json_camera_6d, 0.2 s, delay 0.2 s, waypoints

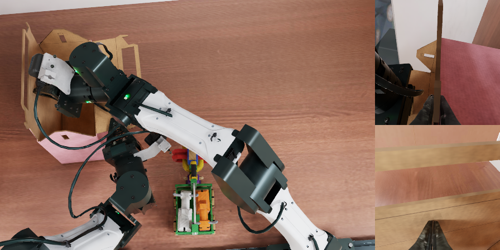R -310 -71 741, -95 1 32, 10 -94 33, 0. L -154 -3 761, -34 -87 35, 13 32 94, 2. Camera 909, -1 -33 -94
{"right": {"position": [-0.310, -0.071, 0.741], "rotation": [-0.305, -0.343, -0.888, 0.101, -0.939, 0.328], "gripper": 0.000}, "left": {"position": [-0.154, -0.003, 0.761], "rotation": [0.933, -0.361, -0.003, 0.128, 0.323, 0.938], "gripper": 0.002}}

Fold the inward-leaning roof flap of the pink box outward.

{"right": {"position": [-0.332, -0.068, 0.753], "rotation": [-0.317, -0.364, -0.876, 0.138, -0.931, 0.337], "gripper": 0.000}, "left": {"position": [-0.154, -0.003, 0.761], "rotation": [0.933, -0.361, -0.009, 0.132, 0.319, 0.939], "gripper": 0.000}}
